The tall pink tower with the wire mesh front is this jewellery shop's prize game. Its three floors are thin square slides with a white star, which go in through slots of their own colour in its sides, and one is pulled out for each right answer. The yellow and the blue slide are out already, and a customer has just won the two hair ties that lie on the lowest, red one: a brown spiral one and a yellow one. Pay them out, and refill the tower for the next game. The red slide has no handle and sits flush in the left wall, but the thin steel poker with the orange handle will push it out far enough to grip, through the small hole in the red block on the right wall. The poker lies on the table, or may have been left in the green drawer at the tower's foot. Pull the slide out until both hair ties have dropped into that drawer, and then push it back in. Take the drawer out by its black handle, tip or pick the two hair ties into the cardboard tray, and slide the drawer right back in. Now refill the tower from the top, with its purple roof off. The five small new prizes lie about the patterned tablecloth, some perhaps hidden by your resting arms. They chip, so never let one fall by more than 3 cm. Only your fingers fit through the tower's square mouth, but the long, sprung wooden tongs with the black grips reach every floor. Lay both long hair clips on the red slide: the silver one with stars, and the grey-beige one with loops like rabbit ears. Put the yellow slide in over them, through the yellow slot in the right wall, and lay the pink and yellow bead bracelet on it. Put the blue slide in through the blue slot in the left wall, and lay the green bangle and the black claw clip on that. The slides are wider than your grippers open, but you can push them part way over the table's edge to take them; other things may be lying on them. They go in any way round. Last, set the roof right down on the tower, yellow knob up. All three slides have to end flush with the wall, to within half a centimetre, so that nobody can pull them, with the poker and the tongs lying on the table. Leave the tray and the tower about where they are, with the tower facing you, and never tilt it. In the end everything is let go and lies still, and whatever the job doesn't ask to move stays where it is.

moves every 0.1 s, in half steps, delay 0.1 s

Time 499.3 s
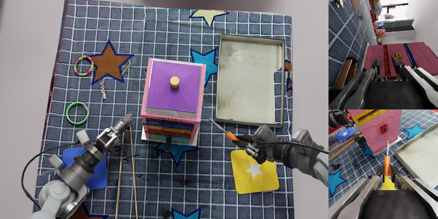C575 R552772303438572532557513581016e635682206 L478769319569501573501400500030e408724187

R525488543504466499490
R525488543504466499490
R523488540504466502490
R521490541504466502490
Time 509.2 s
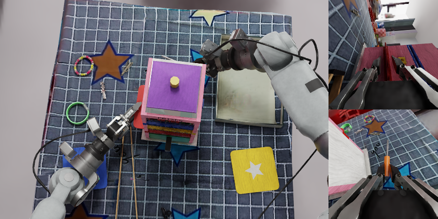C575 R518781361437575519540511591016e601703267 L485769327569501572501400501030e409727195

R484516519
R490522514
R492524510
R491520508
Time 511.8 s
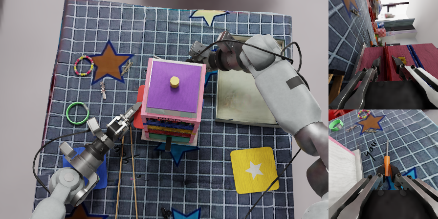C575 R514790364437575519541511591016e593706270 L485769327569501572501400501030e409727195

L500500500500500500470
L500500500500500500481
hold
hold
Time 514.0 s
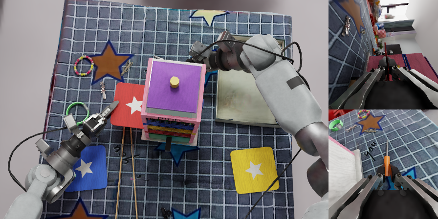C575 R514790364437575520541511591016e593706270 L468769329569501572501400501004e399722198

L482502503e479488512
L490500502
L494500502
hold
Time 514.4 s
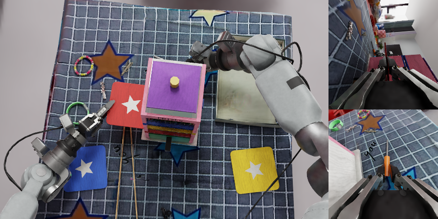C575 R514790364437575520541511591016e593706270 L466769330569501572501400501004e396720199

hold
hold
hold
hold
R500500500500502500536 L522502497
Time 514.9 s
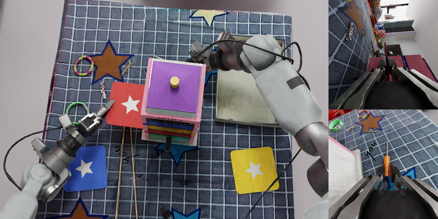C575 R514790364437575520541511591016e593706270 L465769330569501572501400501004e396721199

R500500500500502500536 L544500494
R509474496500500500531 L559500491
R521446492500500500513 L560500488
R518450497 L542500490
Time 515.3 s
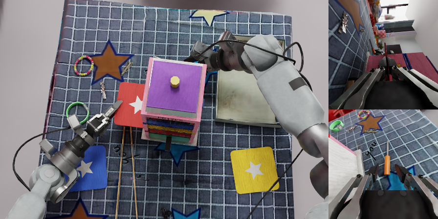C575 R517786363438576520543511590050e596706268 L473769329569501573501400500004e399723199

R519456485500502510500 L539500490
R529458465494506519500 L543500492
R542470466494508516500 L544500489
R537476462495508521500 L526500492
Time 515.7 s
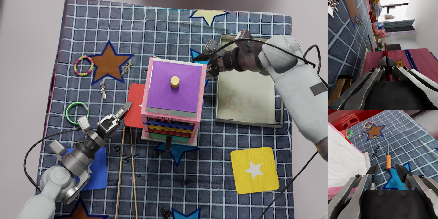C575 R524777359432570521545517588050e605704261 L480769328569501573501400500004e402724198

R533472453492510527500 L512500496
R539486461492510520500 L509500496
R536482460494508519500 L509500496
R537472455494510526500 L508500497
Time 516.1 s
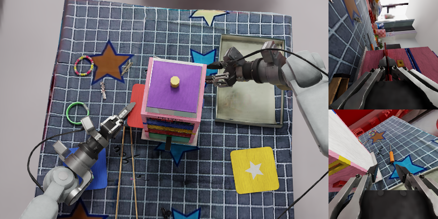C575 R530771351422559523547529583050e612705251 L481769328569501573501400500004e402725198

R540482463494510519500 L507500495
R536486460494508519500e528492456 L507500495
R534472454494508526500 L508500497
R541488457492508520500 L508500497
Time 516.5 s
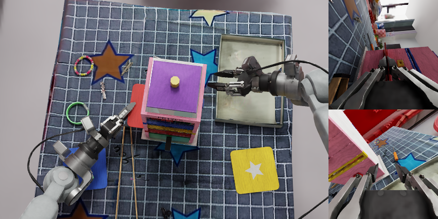C575 R539766343415546527547541578050e618704241 L481769328569501573501400500004e402725198

R535486456494508519500 L507500495
R535476452493510522500 L507500495
R539480448492510520500 L508500497
R532478444495508518500 L508500497
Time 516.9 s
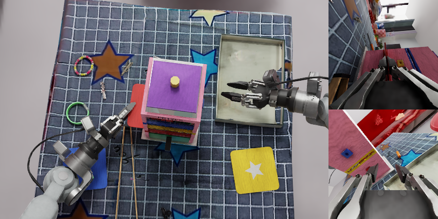C575 R546761335411534531545552573050e624702230 L481769328569501573501400500004e402725198

R527476440497508517500 L507500495
R528476435497508517500 L507500495
R515488455498504511500 L508500497
R504490453501502504500 L508500497
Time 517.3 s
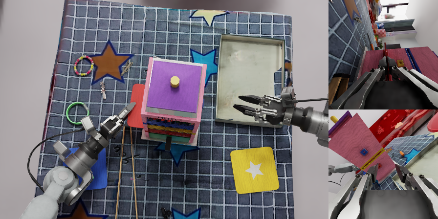C575 R552757325410526535544557569050e628697220 L481769328569501573501400500004e402725198

R501478441504504502500 L507500495
R503480427503504501500 L507500495
R496488452 L508500497
R480496453499500496500 L508500497
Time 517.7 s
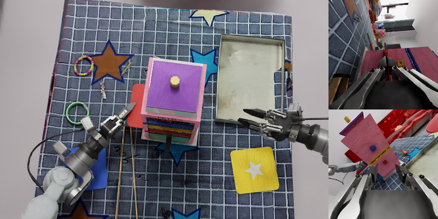C575 R553753313411524538545557569051e633687211 L481769328569501573501400500004e402725198

R468494447502504492500 L507500495
R458492429499504491500 L507500495
R444504437489508495500 L508500497
R434516451481512501500e504476481 L508500497
